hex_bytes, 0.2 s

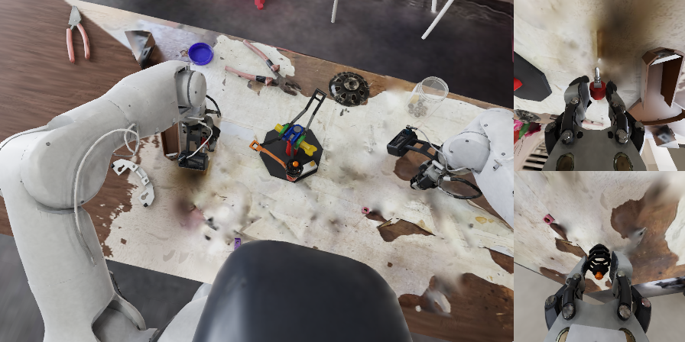R 420 760 232, 0 100 -2, 73 1 69, 40. L -142 806 361, 8 99 -7, -98 10 17, 27. Camera 868, 0 95 32, 100 0 0

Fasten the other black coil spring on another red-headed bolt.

7FE7F86927E88026E8FFF8397C17EB8B887774EFFF
